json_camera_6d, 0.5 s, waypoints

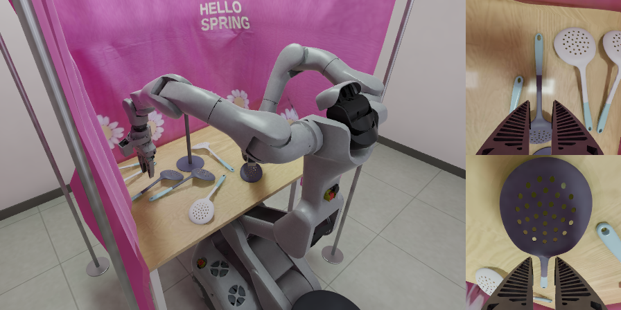R 96 22 1496, 5 38 93, -100 1 5, 43. L -377 77 1284, -5 78 63, -73 -46 51, 42. Camera 897, 0 -83 -57
{"right": {"position": [0.096, 0.022, 1.496], "rotation": [-0.012, 0.927, -0.375, -0.998, 0.010, 0.055], "gripper": 0.043}, "left": {"position": [-0.377, 0.077, 1.284], "rotation": [-0.686, 0.429, -0.588, -0.726, -0.458, 0.512], "gripper": 0.042}}

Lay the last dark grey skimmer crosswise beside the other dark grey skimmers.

{"right": {"position": [0.094, 0.019, 1.494], "rotation": [-0.013, 0.924, -0.383, -0.999, 0.008, 0.053], "gripper": 0.000}, "left": {"position": [-0.377, 0.076, 1.284], "rotation": [-0.684, 0.430, -0.589, -0.728, -0.457, 0.512], "gripper": 0.044}}
